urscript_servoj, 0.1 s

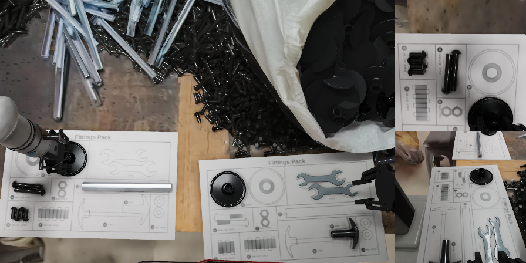R joints 19 76 -121 -55 -70 -73 64, 250 -274 83, -5 57 -82, 100 8 0, 30. L joints -29 -87 116 56 112 70 -275, 319 323 25, 0 -13 -99, 100 1 0, 32. Camera 134 45 1034, 24 0 -97, 2 -100 0
servoj([0.3278, 1.3281, -2.1146, -0.9535, -1.2163, -1.2775, 1.1179]) # right
rq_move(131) # right
servoj([-0.5075, -1.5235, 2.0205, 0.9742, 1.9598, 1.2260, -4.8069]) # left
rq_move(123) # left

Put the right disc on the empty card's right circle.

servoj([0.3205, 1.3107, -2.1120, -0.9813, -1.2134, -1.2798, 1.1359]) # right
rq_move(128) # right
servoj([-0.5076, -1.5251, 2.0223, 0.9779, 1.9629, 1.2261, -4.8085]) # left
rq_move(119) # left
